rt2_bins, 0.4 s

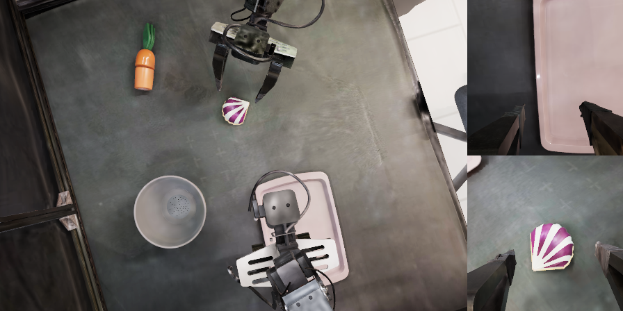R 45 -121 59, 46 63 -62, 81 -58 1, 65. L 61 170 86, -2 -12 -99, -100 8 1, 46. Camera 98 30 745, -1 -5 -100, -96 29 0

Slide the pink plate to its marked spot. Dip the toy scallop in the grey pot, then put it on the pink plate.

0 133 137 108 127 128 134 0 136 126 101 147 126 125 78
